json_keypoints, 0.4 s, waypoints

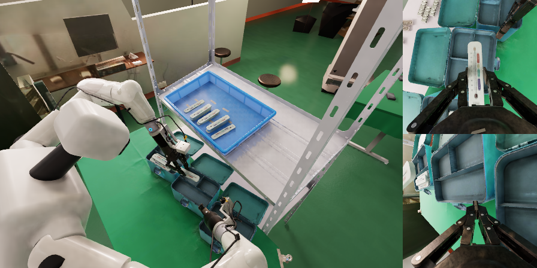R 426 -208 142, 18 69 -70, 12 -73 -68, 0. L 454 -59 242, 20 -46 -87, -91 -40 0, 30. Camera 178 -517 1047, 44 54 -72, 77 -64 0
{"right": {"points": [403.8, -290.6, 226.4, 424.4, -201.0, 148.7, 426.8, -215.5, 135.1]}, "left": {"points": [430.9, -4.7, 346.0, 431.6, -69.4, 242.0, 477.4, -49.2, 241.7]}}

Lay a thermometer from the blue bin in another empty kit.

{"right": {"points": [404.2, -292.7, 224.0, 423.3, -203.1, 145.9, 425.8, -217.6, 132.4]}, "left": {"points": [410.1, -45.9, 274.5, 405.9, -107.6, 169.9, 443.9, -97.0, 169.5]}}
